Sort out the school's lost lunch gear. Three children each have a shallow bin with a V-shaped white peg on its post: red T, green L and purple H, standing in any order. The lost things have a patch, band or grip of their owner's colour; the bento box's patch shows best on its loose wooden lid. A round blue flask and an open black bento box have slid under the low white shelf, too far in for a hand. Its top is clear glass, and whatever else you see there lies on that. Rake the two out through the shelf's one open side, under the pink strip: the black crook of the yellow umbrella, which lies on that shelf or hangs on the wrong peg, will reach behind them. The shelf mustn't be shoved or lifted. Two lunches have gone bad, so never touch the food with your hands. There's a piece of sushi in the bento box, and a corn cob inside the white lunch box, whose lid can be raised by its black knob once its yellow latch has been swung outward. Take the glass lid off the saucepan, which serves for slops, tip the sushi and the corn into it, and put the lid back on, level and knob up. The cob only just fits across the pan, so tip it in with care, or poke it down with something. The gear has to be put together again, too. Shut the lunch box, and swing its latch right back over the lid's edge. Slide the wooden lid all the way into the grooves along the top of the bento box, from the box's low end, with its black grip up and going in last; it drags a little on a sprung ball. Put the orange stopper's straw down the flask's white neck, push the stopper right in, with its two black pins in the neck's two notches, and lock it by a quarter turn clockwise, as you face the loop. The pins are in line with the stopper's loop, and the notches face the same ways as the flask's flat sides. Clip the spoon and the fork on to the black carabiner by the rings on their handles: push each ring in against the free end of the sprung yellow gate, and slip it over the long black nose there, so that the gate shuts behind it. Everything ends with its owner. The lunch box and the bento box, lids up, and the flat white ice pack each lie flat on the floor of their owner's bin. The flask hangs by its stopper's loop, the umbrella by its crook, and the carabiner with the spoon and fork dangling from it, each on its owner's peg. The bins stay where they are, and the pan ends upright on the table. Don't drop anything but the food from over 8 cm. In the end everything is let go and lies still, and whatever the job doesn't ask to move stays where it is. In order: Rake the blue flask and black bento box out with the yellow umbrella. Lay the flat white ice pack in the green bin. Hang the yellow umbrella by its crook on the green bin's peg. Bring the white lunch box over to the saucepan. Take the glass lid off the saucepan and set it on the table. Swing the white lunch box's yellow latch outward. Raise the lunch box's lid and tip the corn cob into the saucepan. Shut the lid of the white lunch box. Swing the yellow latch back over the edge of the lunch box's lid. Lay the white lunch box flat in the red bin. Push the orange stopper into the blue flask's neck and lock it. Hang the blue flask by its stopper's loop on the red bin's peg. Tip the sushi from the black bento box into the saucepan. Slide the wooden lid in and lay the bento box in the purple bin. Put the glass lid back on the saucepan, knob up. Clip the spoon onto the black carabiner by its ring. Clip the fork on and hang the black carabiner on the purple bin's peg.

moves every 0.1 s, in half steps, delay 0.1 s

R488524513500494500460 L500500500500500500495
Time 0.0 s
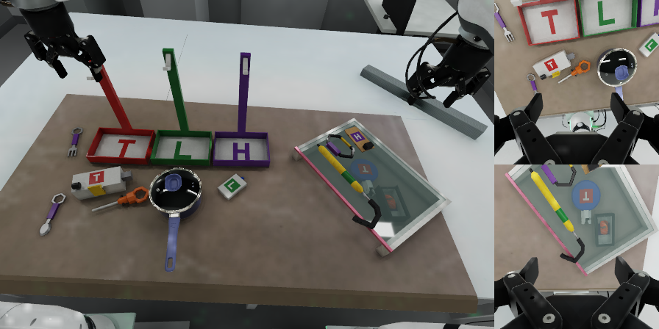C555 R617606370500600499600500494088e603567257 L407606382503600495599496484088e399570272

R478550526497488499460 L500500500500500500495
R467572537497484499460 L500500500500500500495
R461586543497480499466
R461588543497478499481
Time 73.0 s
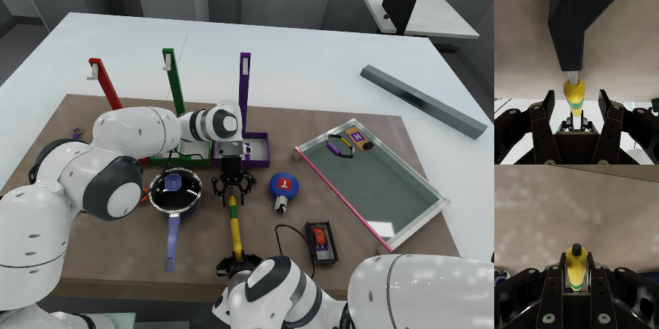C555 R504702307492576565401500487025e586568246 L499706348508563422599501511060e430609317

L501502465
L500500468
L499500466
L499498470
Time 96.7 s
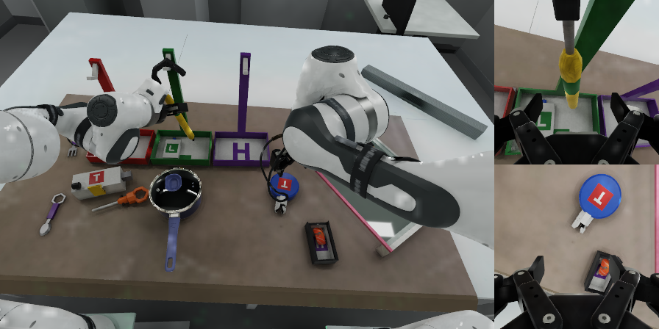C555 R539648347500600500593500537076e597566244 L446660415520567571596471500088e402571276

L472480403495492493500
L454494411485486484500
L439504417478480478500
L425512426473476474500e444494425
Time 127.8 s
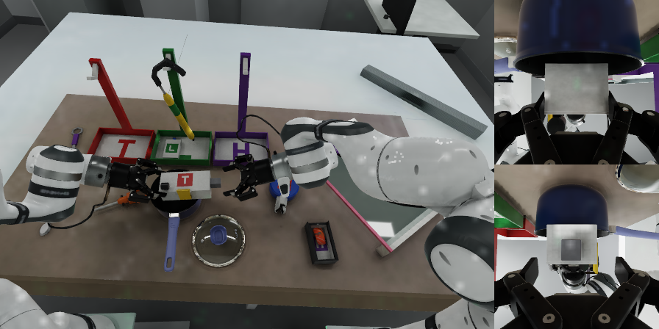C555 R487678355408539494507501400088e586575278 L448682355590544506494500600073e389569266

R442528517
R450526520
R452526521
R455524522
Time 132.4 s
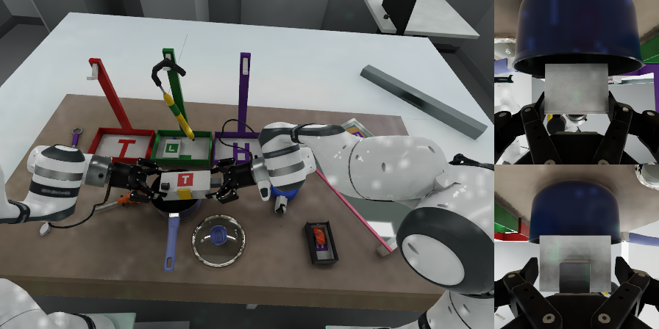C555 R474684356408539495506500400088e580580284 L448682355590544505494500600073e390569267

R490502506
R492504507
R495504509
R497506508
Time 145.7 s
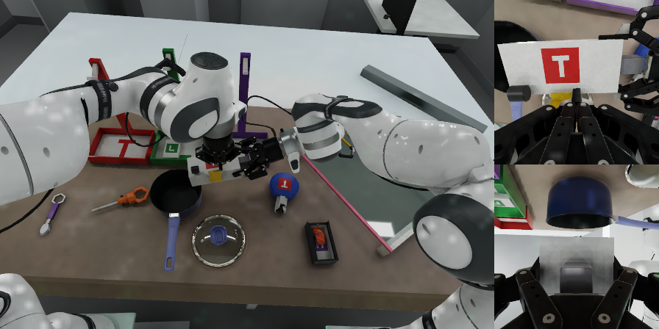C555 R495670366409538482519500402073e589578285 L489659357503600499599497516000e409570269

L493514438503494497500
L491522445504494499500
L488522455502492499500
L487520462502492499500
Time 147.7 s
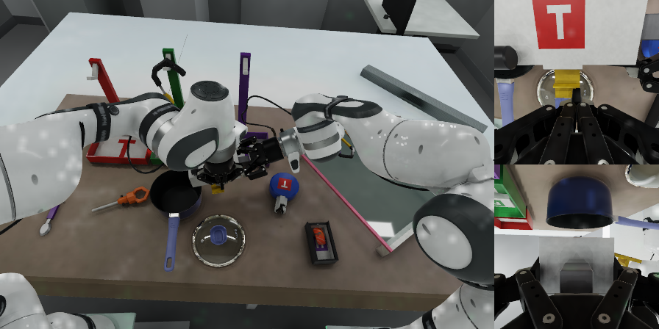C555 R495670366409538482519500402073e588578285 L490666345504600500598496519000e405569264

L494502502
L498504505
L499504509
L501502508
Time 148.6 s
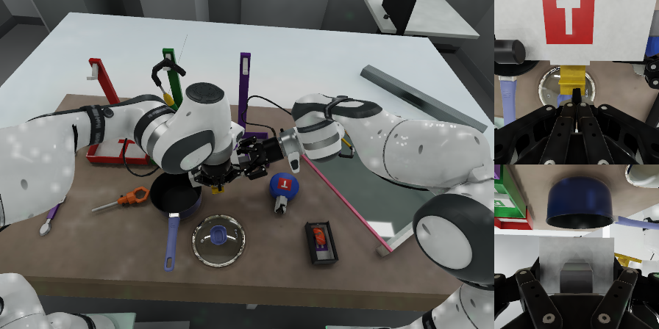C555 R495670366409538482519500402073e588578285 L489666344504600500598496519000e404569263

L504502505
L504502505
L504502505
L504500505
L504498505
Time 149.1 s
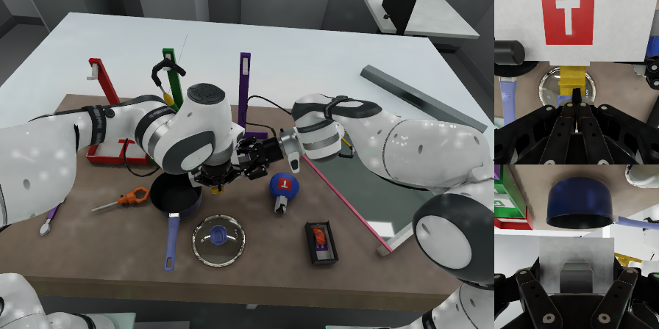C555 R495670366409538482519500402073e588578285 L489666344504600500598496519000e404569263

L503498503
hold
hold
hold
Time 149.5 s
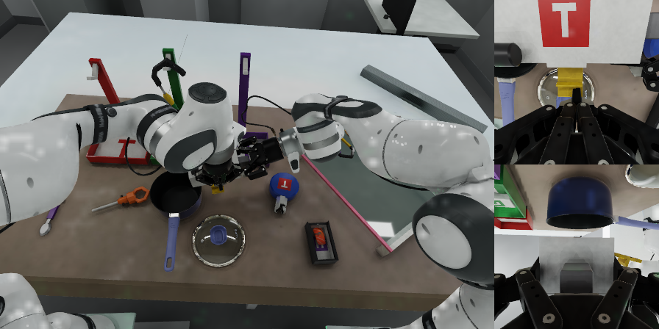C555 R495670366409538482519500402073e588578285 L490666345504600501598496519000e404569263

hold
L486468493500500496540
L473440487501500493540
L460422486503500490540
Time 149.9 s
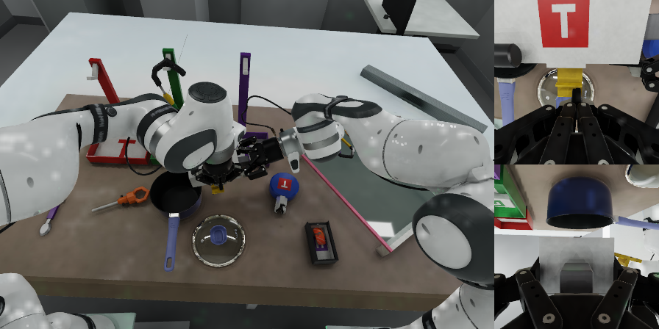C555 R495670366409538482519500402073e588578285 L490665345504600501598496519007e404569263

L447414485502500488531
L432428503500502489520
L422448520499504492508
L433472520498504494500
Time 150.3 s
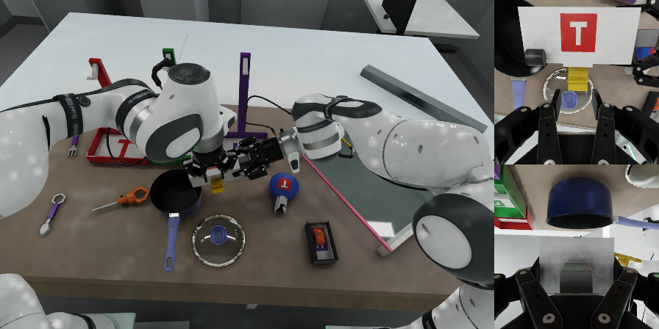C555 R495670366409538482519500402073e588578285 L484655347507600503598493521044e399568259

L437484525496504495500
L441488526496504495500
L457488515497506497500
L465496510497506497500
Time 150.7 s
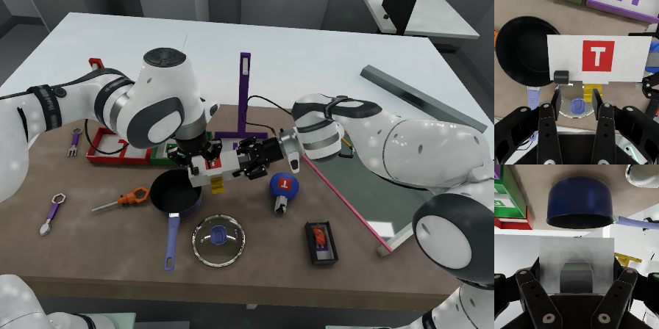C555 R495670366409537482519500402073e588578285 L475653354508600503597492521044e397568258

L474506504497506497500
L482522499497504497500
L487532494497504497500
L490540491497504497500
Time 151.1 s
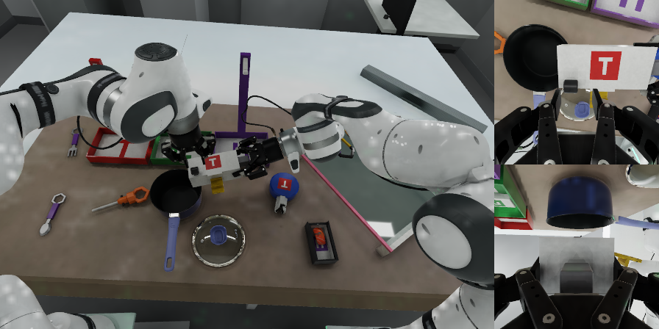C555 R495670366409537482519500402073e588578285 L472653356508600503597492521044e396568258

L494538491499504496500
L497536493499504496500
L497532493500504494500
L497530493500504494500
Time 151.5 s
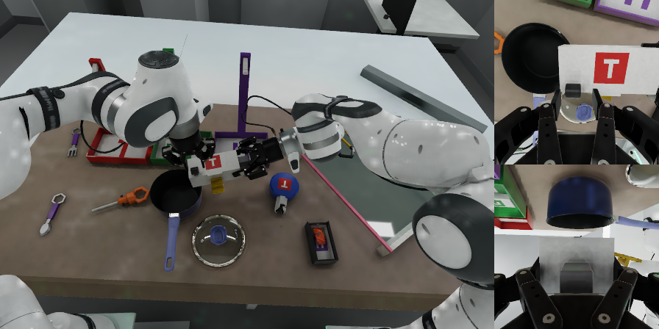C555 R495670366409537482519500402073e588578285 L471657356507600502597493521044e397568259

L496528491500504494500
L496526491498504494500
L496524491498504494500
L496520491498504494500
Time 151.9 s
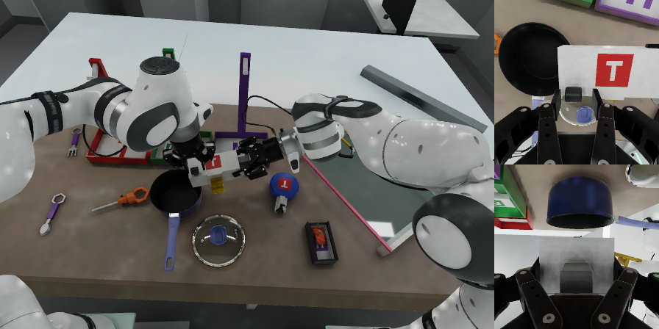C555 R495670366409537482519500402073e588578285 L471660356507600502597493521044e397568260

L497516493500504494500
L499512492500504494500
L499510492500504494500
L496508491498504494500
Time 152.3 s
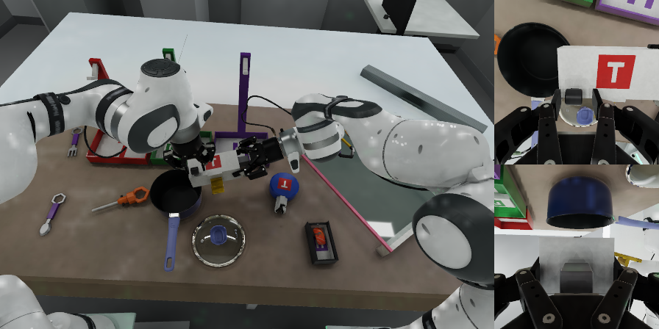C555 R495670366409537482519500402073e588578285 L471661356507600502597493521044e397568260

L496508491498504494500
L498508490498504494500
L500504489
L502500488
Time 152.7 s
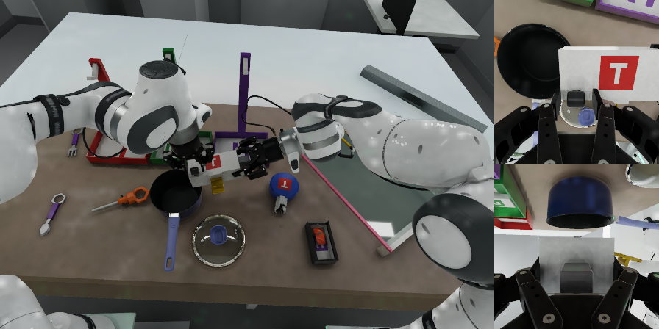C555 R495670366409537482519500402073e588578285 L470663356508600502598492519044e397568260

L503494490
L503492492
L501492493
L500494494
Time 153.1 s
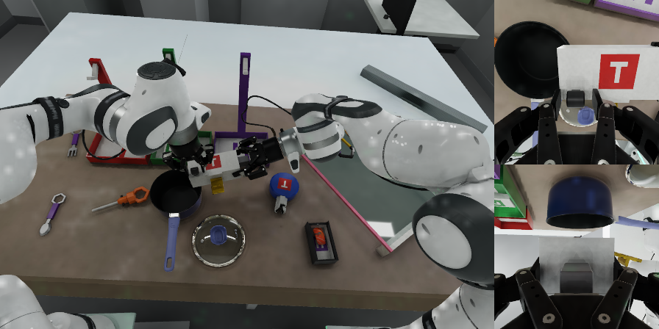C555 R495670366409537482519500402073e588578285 L471663356509600501598491519044e397568260

L500496494
L500500496
hold
hold
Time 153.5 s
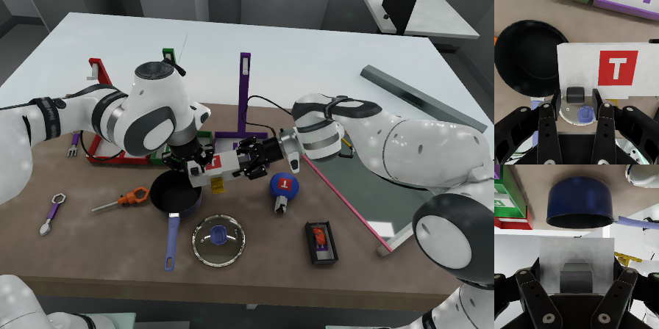C555 R495670366409537482519500402073e588578285 L471662355510600502598490519044e396568259

hold
hold
hold
L501500502501498502460
L501500502501498502460
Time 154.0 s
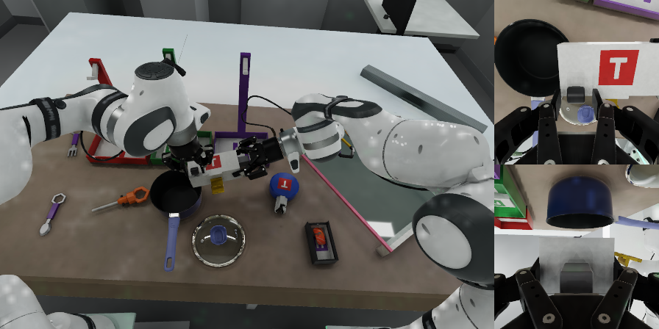C555 R495670366409537482519500402073e588578285 L471662355510600501598490519044e396568259

L501500502501498502460
L501500502501498502471
L501500502500498500478
L501500502500498500478
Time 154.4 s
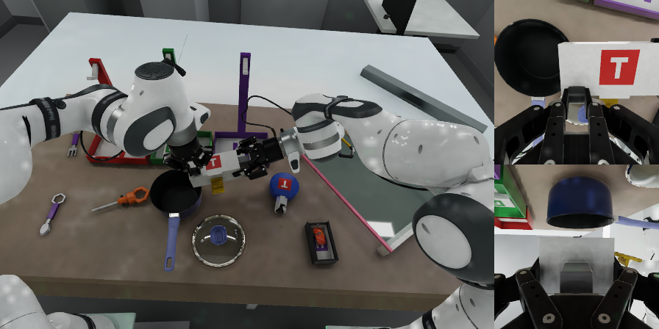C555 R495670366409537482519500402073e588578285 L471662355510600501598490519023e396568259

L501500502500498500478
hold
hold
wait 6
L498482512
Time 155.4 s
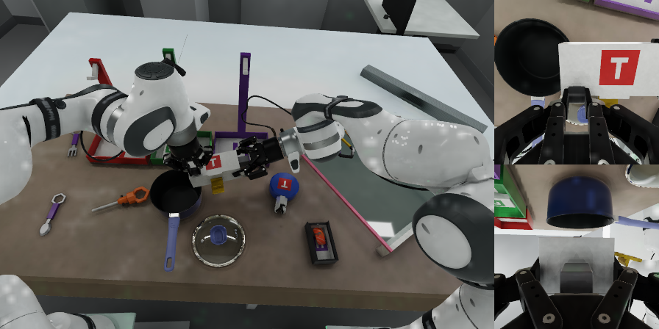C555 R495670366409537482519500402073e588578285 L471662355510600501598490519023e396568259

L495466519
L490454530
L488444539
L486444551
L486450557
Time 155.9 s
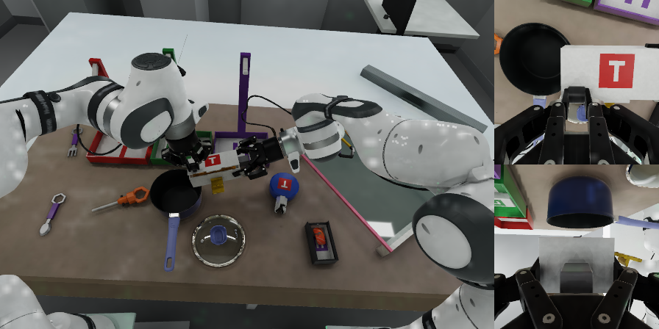C555 R495670366409537482519500402073e588578285 L470657357510599501597490521023e396568259

L487462564
L488474567501506502490
R503504503 L494484556499508503490
R503504503 L496492553499508503490
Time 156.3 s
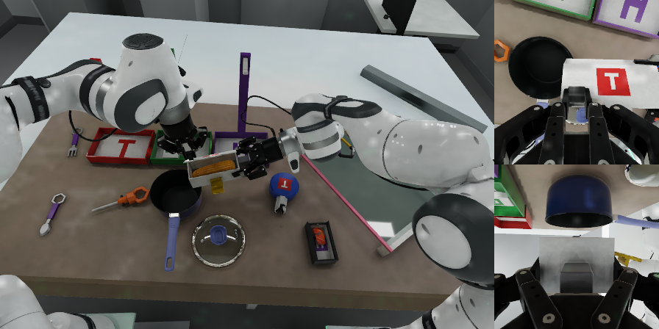C555 R494670366409537481520500402073e588578285 L467652363511599502597489522023e397568261

R503504503 L496496549499508503490
R503502501 L497500546499508503490
L497500540499508503490
L497502536496508501490
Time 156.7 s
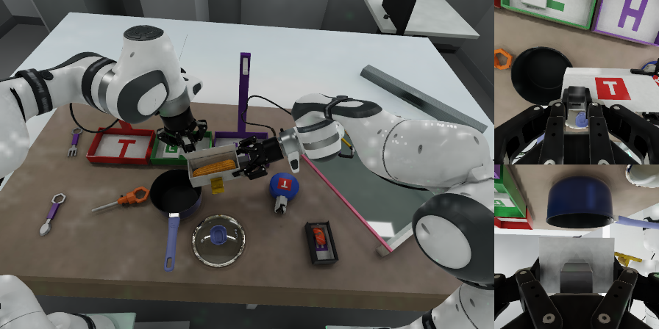C555 R495670366409537482519500402073e588578285 L466651368510599503597489522023e399569264

L498504533496508501490
L496506534496508501490
L497506531496508501490
L499506529496508501490
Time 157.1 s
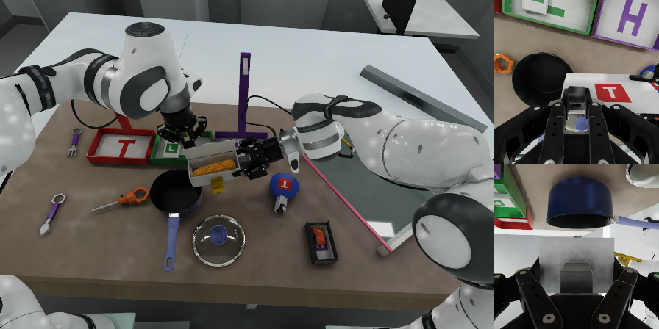C555 R495670366409537482519500402073e588578285 L466651371510599504597490522023e400569266

L499506524496508501490
L499506520496508500490
L500506517496508500490
L501504513496508500490
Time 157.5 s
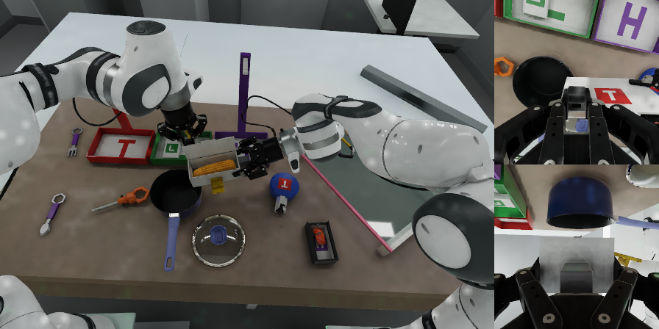C555 R495670366409537482519500402073e588578285 L466651373509600504597490522023e401569267

L501504513496508500490
L500504511496508500490
L501504513496508500490
L500504511498508501490
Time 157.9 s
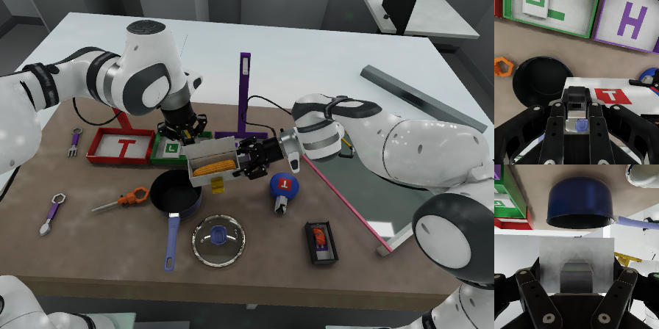C555 R495670366409538482519500402073e588578285 L466652374509600503597490522023e402569268

L500502511498506501490
L501500504
hold
R499498496
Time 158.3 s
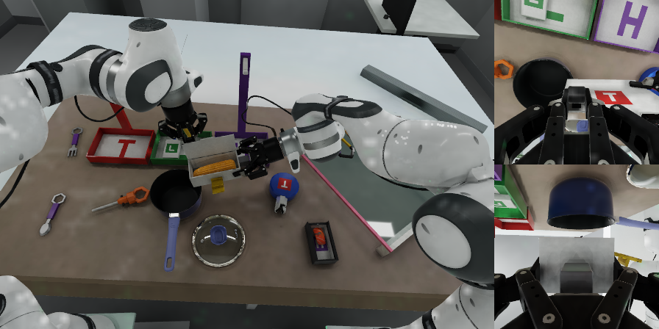C555 R495670366409538482519500402073e588578285 L466652375509600501598491520023e403570269

R499498496
R499498496
hold
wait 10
L501498497502500499522
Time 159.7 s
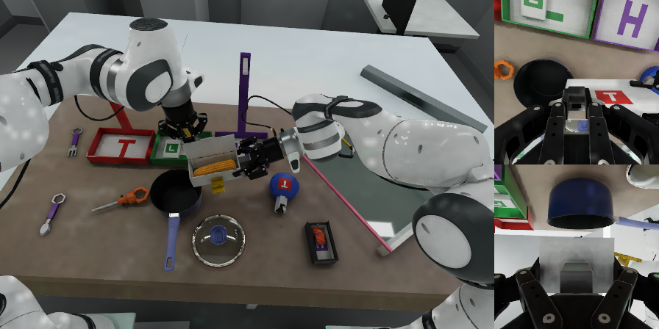C555 R495670366409538482519500402073e588578285 L466652375509600501598491519023e403570270

L501498497502500499522
L501500497502500499522
L497500499502500499515
R507502506 L492502501
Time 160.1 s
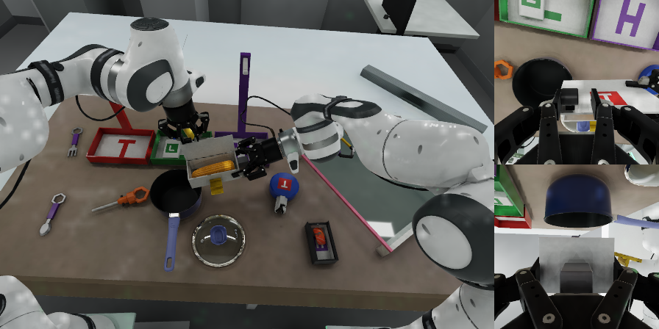C555 R494670365409537481520500402073e588578285 L467651375509600501598491518043e403570269

R509504507 L490504502
R509504507 L490504502
R507504508 L490504502
R507504506 L491504499
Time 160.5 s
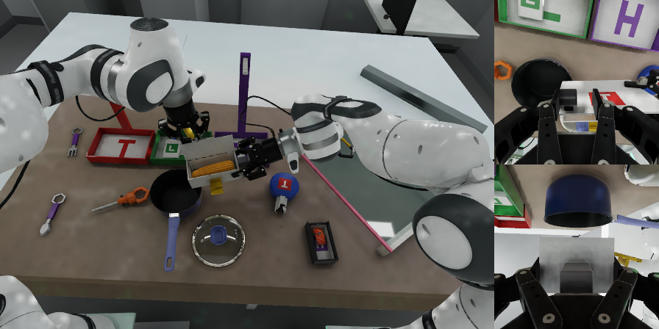C555 R494670365409537481520500402073e588578285 L467651375510599502598490518044e403570269

R507504506 L491504499
R504502505 L495502498
hold
hold
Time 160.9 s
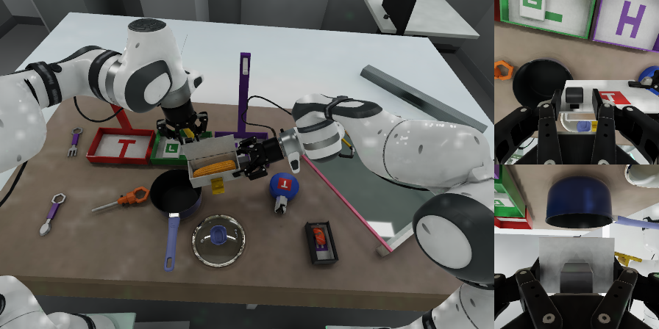C555 R495670366409537482520500402073e589578285 L466652375510599502598490519044e403570269

hold
L500474500
L500446500
L491430499
L483422500497500503500
L462436502498500505500
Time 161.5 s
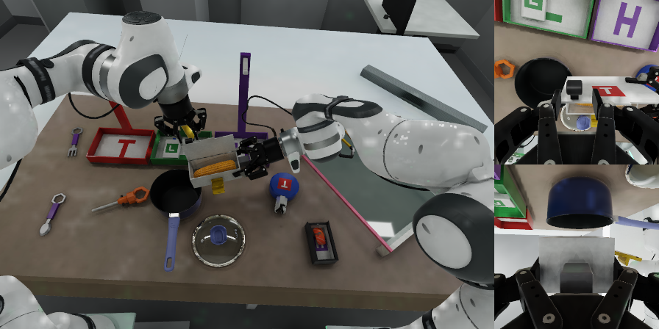C555 R495670366409537482519500402073e589578285 L465647374511599503598489519044e401569267

L446452504497500508500
R469500508508498503490 L422468505497500510500
R440500517516498507490 L409474504497502510500
R413498526522498513490 L399474502497502510500
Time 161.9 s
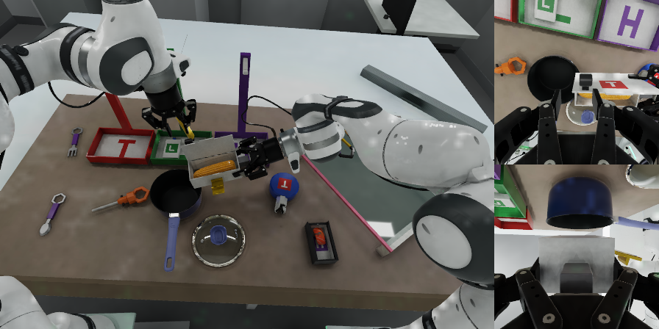C555 R494670366409538482520501402073e588578285 L458640374510600502597490520044e398569265

R421498528518498512490 L422480499499502509500
R415504536519498514490 L422482494499502509500
R412510544520500518490 L419484491499502509500
R400510553523500521490 L408484490497504510500
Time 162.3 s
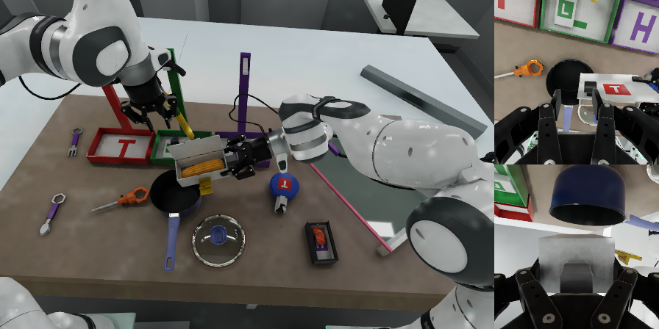C555 R484669366408536485521512403073e585580286 L446637375507600502598492521044e395568262

R419512545517500517490 L423486492499504507500
R419512545517500515490 L421484491499502507500
R419508545517500515490 L416484490499502509500
R417504546517500517490 L410484491497502510500
